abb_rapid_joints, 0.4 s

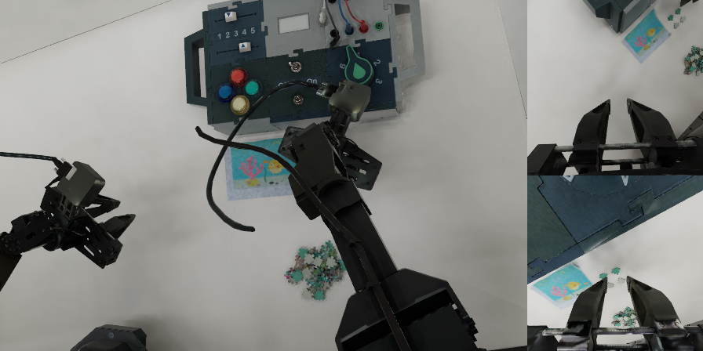R joints 30 32 11 -1 48 54, 366 -74 41, -1 1 -100, -38 -93 0, 33. L joints 4 -11 51 -23 37 57, 282 266 137, 24 -22 -94, -61 -79 3, 30. Camera 292 -200 859, 7 29 -95, 2 -96 -29
T_ROB_R: MoveAbsJ [30.0,32.4,10.5,-1.4,47.8,53.9], vmax, fine, tool0;
T_ROB_R: g_MoveTo 33.1;
T_ROB_L: MoveAbsJ [3.8,-10.9,51.3,-23.2,37.5,57.4], vmax, fine, tool0;
T_ROB_L: g_MoveTo 29.8;

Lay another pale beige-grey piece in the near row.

T_ROB_R: MoveAbsJ [31.3,31.6,12.5,-1.0,47.7,15.5], vmax, fine, tool0;
T_ROB_R: g_MoveTo 26.6;
